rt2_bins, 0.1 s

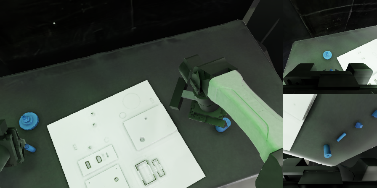R 309 -322 108, -9 -37 -92, 77 -62 18, 57. L 420 285 112, 76 -18 -62, -26 -97 -3, 33. Camera 166 9 772, 40 -15 -90, -32 -95 1

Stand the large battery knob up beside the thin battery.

0 129 127 130 139 121 117 60 125 129 130 128 129 129 140
